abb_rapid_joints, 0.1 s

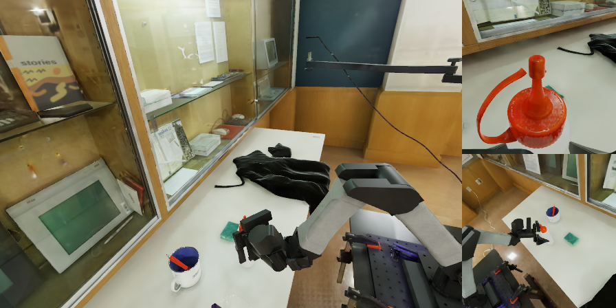R joints 13 133 68 36 49 23, 524 -2 89, 72 -61 -32, -64 -77 1, 74. Camera 344 500 707, 35 -82 -46, -93 -36 -7
MoveAbsJ [12.8,132.9,67.9,35.9,49.1,22.6], vmax, fine, tool0;
g_MoveTo 73.8;

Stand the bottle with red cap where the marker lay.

MoveAbsJ [16.2,128.3,63.4,33.8,52.1,25.2], vmax, fine, tool0;
g_MoveTo 73.4;
